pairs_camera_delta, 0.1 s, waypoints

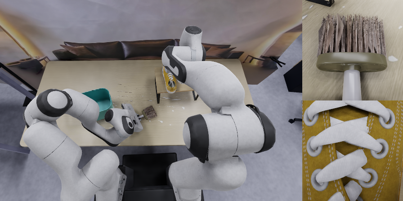R 168 -171 927, -3 44 90, 94 -30 18, 69. L -86 118 1104, 50 14 86, 46 80 -39, 17. Camera 1065, -1 -44 -90

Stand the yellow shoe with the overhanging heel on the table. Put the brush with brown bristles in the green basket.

R: position x=+0 y=+0 z=+0 rotation rx=+0.2 ry=+0.2 rz=+0.2 grip=-41 | L: position x=-1 y=-5 z=-12 rotation rx=+0.1 ry=+0.1 rz=+0.3 grip=-17
